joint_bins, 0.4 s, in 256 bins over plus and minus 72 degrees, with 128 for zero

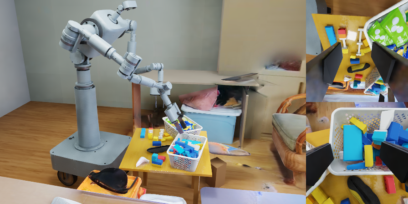R joints 13 91 -6 -51 32 54 76, 617 -104 180, 53 -1 -85, 1 -100 2, 80. L joints -131 -96 129 -109 1 100 -145, 362 163 218, 4 -19 -98, 95 30 -1, 50. Camera 1004 -1737 983, -32 88 -34, 94 34 0

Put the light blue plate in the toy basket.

136 116 125 97 129 144 139 233 128 128 128 128 128 128 128 145
